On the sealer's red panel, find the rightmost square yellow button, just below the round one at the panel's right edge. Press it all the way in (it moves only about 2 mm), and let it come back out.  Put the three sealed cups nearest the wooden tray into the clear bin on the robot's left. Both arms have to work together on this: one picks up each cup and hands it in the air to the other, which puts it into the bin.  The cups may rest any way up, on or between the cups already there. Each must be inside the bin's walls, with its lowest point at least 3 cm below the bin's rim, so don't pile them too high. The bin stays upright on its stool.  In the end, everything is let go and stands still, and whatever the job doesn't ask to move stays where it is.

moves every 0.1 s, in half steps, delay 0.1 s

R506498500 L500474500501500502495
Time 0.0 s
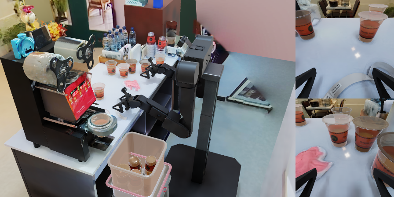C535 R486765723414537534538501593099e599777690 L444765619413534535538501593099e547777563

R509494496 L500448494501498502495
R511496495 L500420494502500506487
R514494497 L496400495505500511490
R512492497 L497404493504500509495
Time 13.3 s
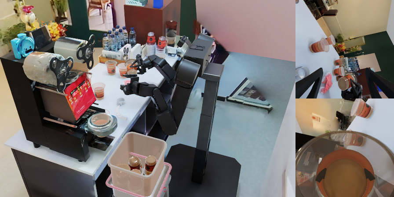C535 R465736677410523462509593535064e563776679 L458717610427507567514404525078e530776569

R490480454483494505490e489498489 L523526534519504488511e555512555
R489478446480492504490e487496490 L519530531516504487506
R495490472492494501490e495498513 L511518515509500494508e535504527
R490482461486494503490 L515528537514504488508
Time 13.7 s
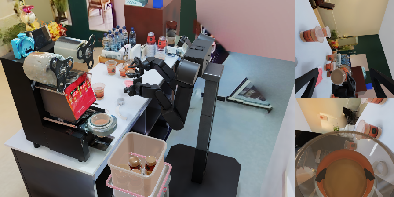C535 R463733667412515455505597522064e561775676 L463721618429501570508401510092e541779583

R492480471491496504490e491496504 L505520524508502493500e526500522
R496486480494496502490e495498519 L505514517504504494500e515500511
R495480465491494506490 L506520526506504493500
R494486479491498504490 L507518523506504493500
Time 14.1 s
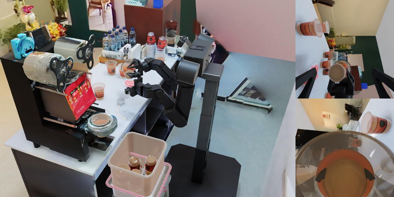C535 R461731662413511452504599515064e560774677 L464723622429500570505400504097e546779589

R499490481493496503490e498498520 L507520517505504491500e520500502
R498486468488496503490e498498520 L498512522
R498490462493494503490 L498516538501502497500
R497484471493494503490e493498505 L499516529e510498513
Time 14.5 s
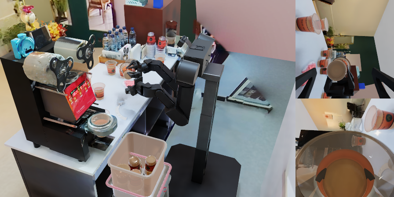C535 R459730658413507451503600508064e559774678 L464724627430498571503400500097e549779592

R499484466490494502490 L500518526501502493500
R500486478 L499514513
R500488478495498504490e497498519 L500510522
R501486470495498504490e496498521 L496508521
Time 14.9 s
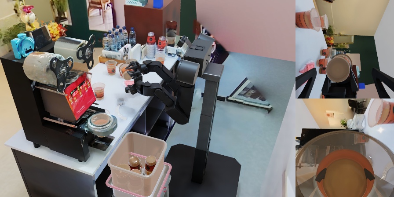C535 R458729654414503449503600502064e559774678 L464725632430498572502400499097e549778594

R506492472502496504490 L496508523e486504467
R503492486 L497508519e484506455
R503490486496498502490e498498520 L499510513494504500500
R505494485e497496529 L495514504
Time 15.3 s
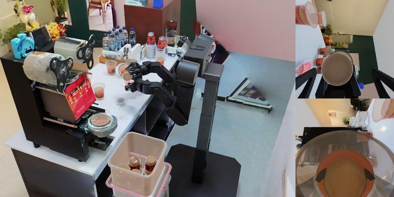C535 R458728649415501448502600499064e558774680 L463725637430497572501400498097e547779592

R505496487 L497512508e488502466
R504494490 L496508512e483502459
R505492487 L500510511494504500500
R507492491e498496522 L496512502
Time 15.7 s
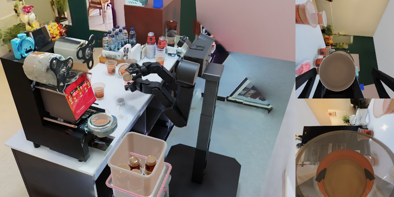C535 R459728647415501447502600499064e558773682 L463725639430498571501400497097e545779589

R505492496e499496524 L500510500
R504494498 L499508498
R502492504 L498506496
R502490504 L498506496
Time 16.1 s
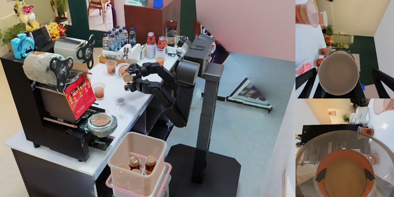C535 R459728645415502447502600499064e557773684 L462726639430498571500400498097e545779588

R503492501 L499508498
R503494501 L499506498
R503496501 L499504498
R503496501
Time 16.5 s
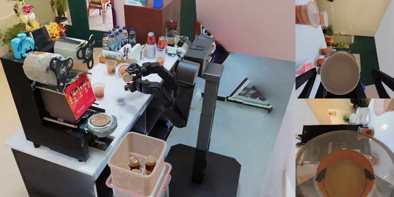C535 R459728645415501447502600499064e557773685 L462726639430499571500400499097e545779588

R503496501
R502496499
hold
hold
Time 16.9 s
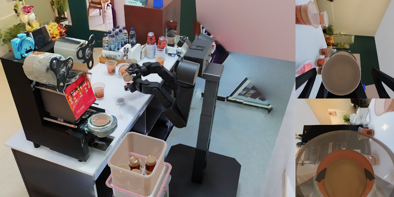C535 R459728646415501447502600499064e557773685 L462726639430499572500400499097e545779587

hold
L498504505
L496504510
L495506515e489500483
L496502510e486500476
L497504508
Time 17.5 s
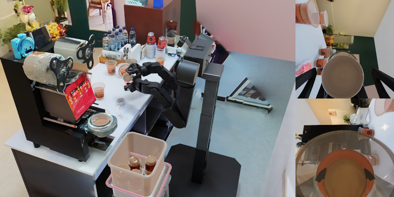C535 R459728646415501447502600499064e557773685 L461727640430499572500400498097e544779586

L493502509
L496500512501502502460
L499498507501500502460e493500494
L502498504500500500460e493500494
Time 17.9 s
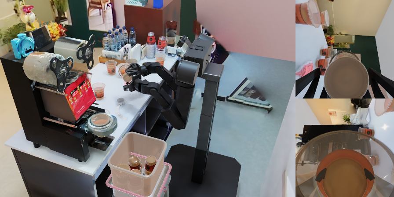C535 R459728646415501447502600500064e557773685 L460728641430499572500400499074e543779584

L502498504498502501460
L501498502498502501460
L501498502498500501460
L501500502500500500460
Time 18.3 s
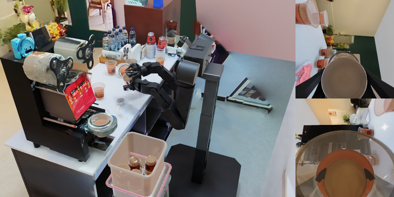C535 R459728646415501447502600500064e557773685 L460728642430499571501400499061e542779583

hold
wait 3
R500498500500500500537
R500500500500500500537
R500500500500500500532
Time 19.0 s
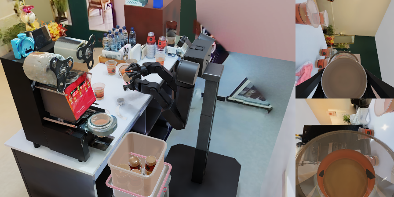C535 R459727646415501447501600500078e557773685 L460728642430499572500400499061e542779583

R500508500499500498511 L498496496
R500508500 L498496496
R500510500 L499496498
R498508501 L501496497
R513506510
R526504517
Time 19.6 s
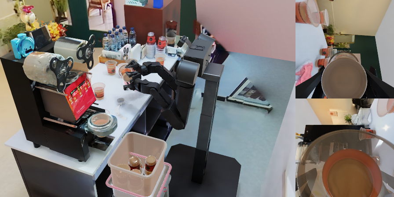C535 R459726646415500447500600500099e558773685 L461728642431499572500400499061e542779583

R544504529502502499500 L504500483
R552506543e547508546 L506500467497500499490e498500458
R548506554509504501500e545502564 L510502446493498499490e497498439
R541514563520506501500 L511496431488498503490
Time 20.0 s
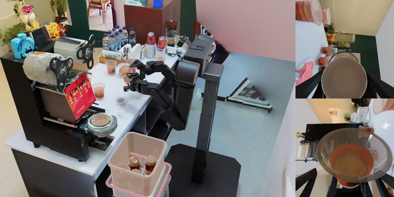C535 R467727650416501446501600500099e563774690 L461730639431502573497400500061e542779580

R525518567524510501500 L513500426485498500490
R518524570530510499500 L512504424480496499490
R512526566529510497500 L509504421476496499490
R509518563528510499500 L509506423477498496490
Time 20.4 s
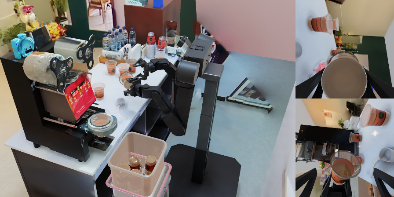C535 R471732662413511452503599517099e569772703 L462733625430513570493401512061e541777566

R506510556527508502500 L509504427478498498490
R506512556529508501500 L510508425475496497490
R507516553528506499500 L512510428474498495490
R506516552528506499500 L508506425475498497490
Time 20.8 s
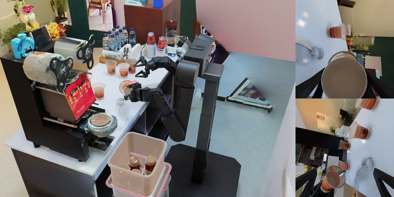C535 R473736674411520460506594534099e573768715 L463737611431529566488405528061e539773550

R505514554528506499500 L509508427475500497490
R506516552526506500500 L510512425474498495490
R504518557528508499500e521478537 L510514425474498495490
R505524554527508498500 L509512427474498495490
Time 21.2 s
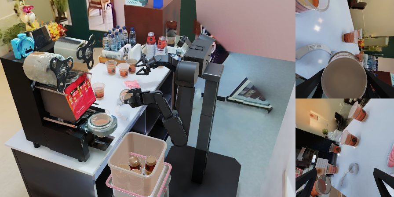C535 R474739684409527468508586550099e577763724 L464740596431542559483412544061e540765534

R504524552524506496496 L510514429474498493490
R504530559526508496500 L507514428474498493490e524456443
R503530561528510495500 L507518426475498493490e533456448
R504530559526508496500 L507522426477496492490
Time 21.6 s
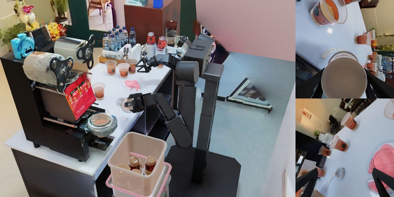C535 R475742694408532478511576564095e581759731 L467743583434555551480421558061e545756521

R504528557526508496500 L509528421473496492490
R504530563528510495500 L506526420473494492490
R504530559526508494500 L507526422475494491490
R505528561526508496500 L506520424474496493490
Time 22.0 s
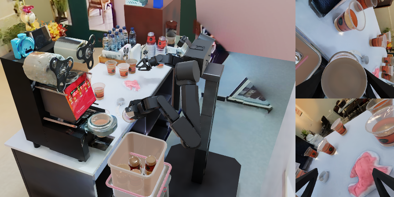C535 R476746704407536488515563576095e585754737 L469749569436566540475433570061e553746512

R503526561527510498500e521480520 L506522420473494492490
R506530562526510496500e522482517 L506524420475496491490
R507534560524508495500 L506524420473496492490e531458475
R510538563527510491500 L507524417472494490490
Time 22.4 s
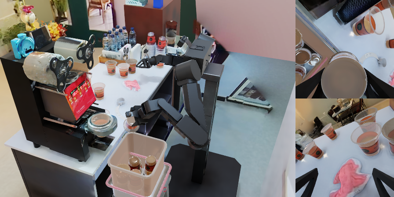C535 R476748714407536500519549585095e588749742 L471753555439575527471448580061e560737505

R510538563527510491500 L508522423477494490490
R508534557526508494500 L506522420473496492490
R508532562526508496495 L507522422475496491490
R510534561526508494495 L509522421475494491490
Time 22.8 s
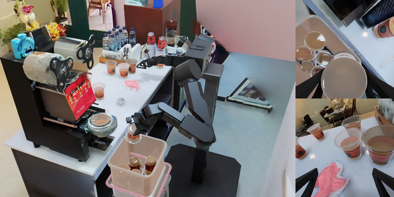C535 R477753725408537512524533591094e591745745 L474759541444582513467464587061e565729501

R510536563526510494500 L506518420474494493490
R512536560526510494500e516492507 L507522422475496493490
R510530541515506494500 L503512449483498496490e507484495
R509528533510506494500 L502508452485496495490
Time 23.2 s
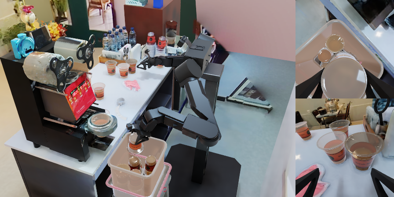C535 R478756734409535522529517594090e593742747 L476763528448586499464480591061e569722499

R508520536514506497500 L503508454485496495490
R509518537516506496500 L504512446483496496490
R509518527509504494500 L501508465488498496490
R506516521507502497500 L498502468490496497490
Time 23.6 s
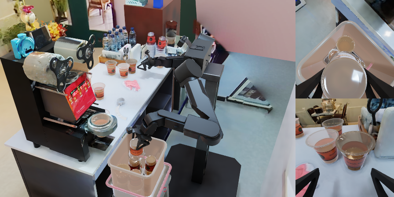C535 R478759739410534527532510594090e594742748 L477766521451587491463488592061e570719498

R505512522509502496500 L495500472490498497490
R507516523509504494500 L499502470488498498490
R506512521507504497500 L498502475491500499490
R505510517508502499500 L500502478493500499490
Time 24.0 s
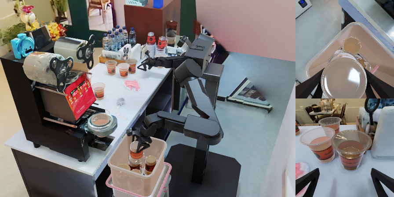C535 R479760741411534529533506594090e594741748 L478767517452587486462494592061e570717498

R504510516506502498500 L498500479493498499490
R506512519505502496500 L498498479493498499490
R506510519507502497500 L496498480492500501490
R506510521507504497500 L496498480492498501490
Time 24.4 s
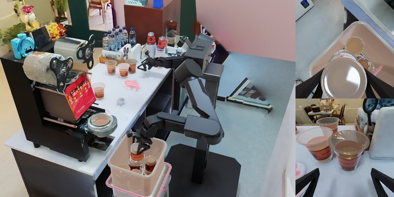C535 R479761743411533531534504594090e594741748 L478768514453587484462497592061e570716497

R505508513506502498500 L498498486
R504506509 L496498491
R504506509 L497498493
R505506511 L497498493
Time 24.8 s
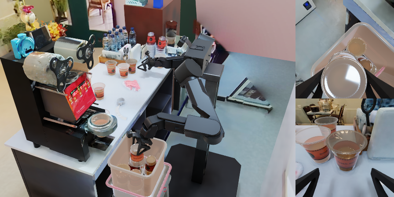C535 R479761744411532532534502594090e595741749 L478768513453587482461498592061e571716497

R504506509 L498498494
R503506507 L498498496
R503504503
hold
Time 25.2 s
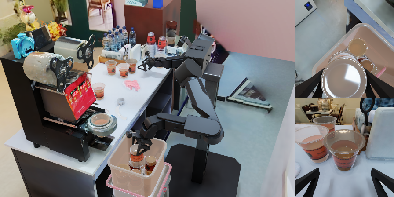C535 R479761745411533533535501594090e595740749 L478768512453586481461499592061e570716497

hold
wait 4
R490504502 L496512506
R481508506 L492526512
R470514510 L491548521
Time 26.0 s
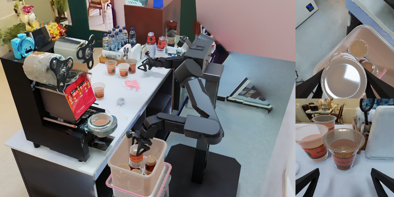C535 R480763746412533533535500594090e595740749 L478769512453586480461500592061e569716497

R459510510 L488556522
R453508506 L491564515
R451512507 L499570509
R454512508 L504570505
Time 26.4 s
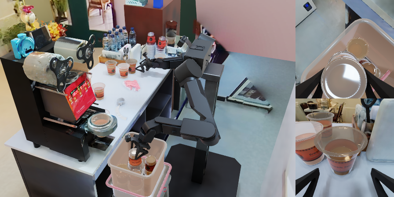C535 R474766749412534533535499594090e590741748 L475779514452585479462501593061e566720498

R458508508 L509566505505498496490
R467504503 L508550503506498498490
R468502502 L504538505e509532518
R470502499 L505534507
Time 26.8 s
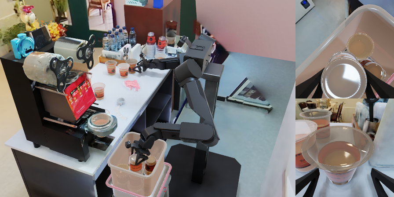C535 R469769751412534534535499594090e585743747 L476789514453586480463502593061e565725499

R471500499 L504532509
R475498497 L504528509
R477496496 L504524509
R474496495 L502522510
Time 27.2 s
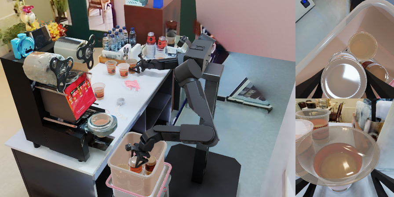C535 R466770752412534534535498594090e583743747 L476793513453586480462501593061e566728501

R474496495 L505524511
R478496494 L504520509
R481496495 L502516510
R479496496 L503516512
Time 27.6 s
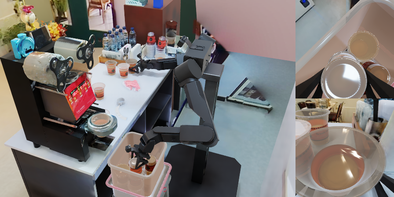C535 R464771753412534534535498594090e581743746 L476795513453586480462501592061e566729501

R480492493496500502460 L505516511
R484492492496500502460 L506516510
R485492491497500503460 L508514510
R487492490497500503460 L509514511
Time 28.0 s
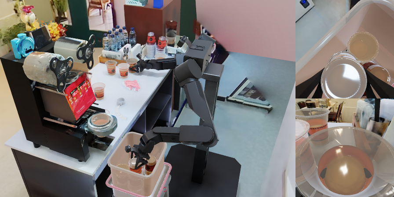C535 R463771753412534534535498594062e580743746 L475795513453586480462501593061e565729502

R487492490497500503460 L509514511
R487492490497498503460 L506514510
R488494492 L506512510
R492494497 L507510508
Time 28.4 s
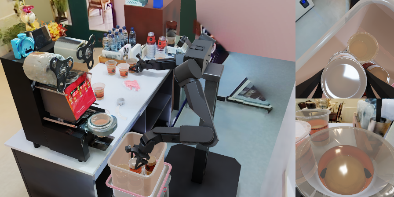C535 R462771753412534533535499594062e579744746 L475795514452585480462500592061e566730502

R497494499 L507510506
R497494499 L507508506
R497494499 L506508504
R498496501 L505506502
R497496499 L505506502
R499496498 L505506502
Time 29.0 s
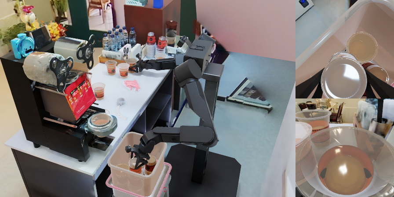C535 R461770753412533533535500594062e579744746 L475796514452585480461500592061e566730502

L505506502
L505506502
L505506502
L505506502
L505506502
L505504502
L505504502
L505506502
R501490502 L505506502501500497521
R503478501497500499490 L505504502501500497521
R504456498494498500490 L504502500499500498518
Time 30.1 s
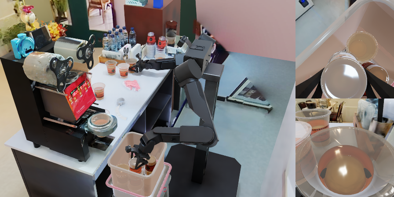C535 R461771752412535533535500594062e579744746 L476797515453586481462500592070e566731502

R506438493491496504490 L491484493
R512420504488496507490 L489464494
R516412507485496506490 L487444495
R518410501483494507490 L483416507501502508506
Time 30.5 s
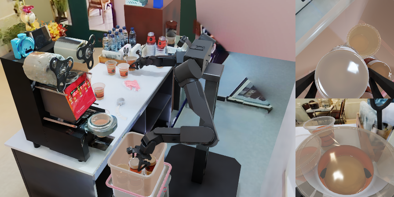C535 R463763750412539527533510594062e581741748 L478798515456588481460500592080e567731503

R519408492480492508490 L485398515505506511506
R518418486479492506490 L484396530511508515512
R516424481479494506490e516498502 L491406541514506514509
R509442468479494506490e506510493 L491420551519506514511
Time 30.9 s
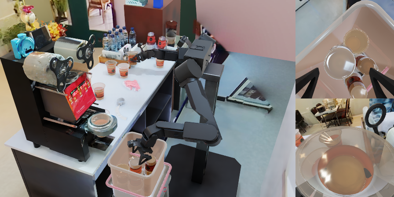C535 R465749748410542516528527592062e584738750 L479785518454588487460492591091e570727502

R503456455478494509490 L491430558521506515507
R500482435478490505490 L491440562521504515505
R497484430478490505490 L482440568522504517500e506536521
R499486434477492503490 L477438572524504516500e496542523
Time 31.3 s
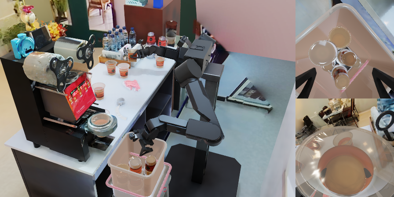C535 R465742740409540506524541588062e583740749 L480776529450587502462477590099e574728503

R500488435479492502490 L475438571525502518500
R499488434480492504490 L478440567522504517500
R499488434478492505490 L480442567522504517500
R500488435478492505490 L480440567522504517500
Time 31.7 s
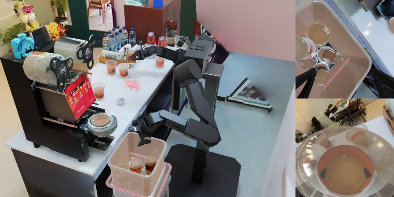C535 R464740729408539497520554581062e579745745 L477769542445582517465459584099e572737508

R500490437480492504490 L481440570524504516500
R500490437479494502490e482538462 L481442570522504517500
R501490435477494503490e481540458 L483444570522504517500
R500488431478492505490 L487446570523504514500
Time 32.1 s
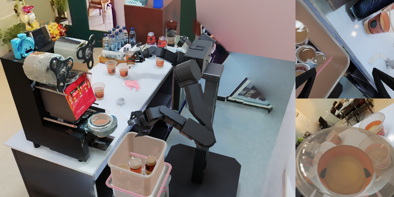C535 R463738717408538487517566573062e575750740 L473761555439574530469443576099e568745513

R502490436477492503490 L489444567523504514500
R501488439477494503490 L487444570524506516500e465550542
R500488435478492505490 L487446570524504516500e464554549
R501490435478492505490 L489446567523502514500
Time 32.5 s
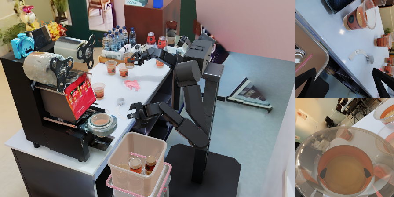C535 R462736705409534478513577563062e570756733 L471754568436564544473429565099e563754520

R503492438477494503490 L490444565521504515500
R503490438477494503490 L490444565522504517500
R501488439480492504490 L490446567526502515500
R502488441479492502490 L492448566525502514500
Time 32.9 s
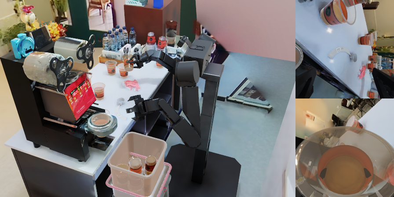C535 R460734693409528469509585551062e566761724 L469747581433551554479417552099e555763530

R502490441477494503490e486532439 L493446563523502514500
R503490438476494504490e487534432 L496450564523504514500
R502492436476494504490 L495452562523502514500
R502492441479494502490 L499458565523502514500e479536586
